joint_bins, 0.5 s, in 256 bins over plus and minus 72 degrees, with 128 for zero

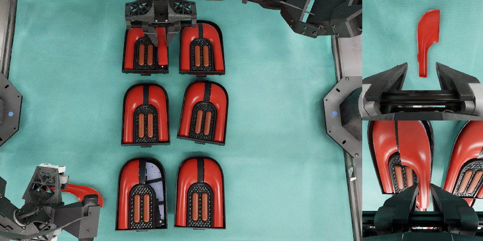R joints -25 42 -32 13 85 61, 167 28 90, -25 1 -97, 5 -100 -2, 19. L joints -48 6 32 13 61 -47, -189 240 67, 25 -4 -97, -96 12 -25, 49. Camera -192 -10 791, 23 -1 -97, 1 -100 1

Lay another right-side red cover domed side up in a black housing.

130 126 140 121 112 135 0 136 138 130 132 115 132 99
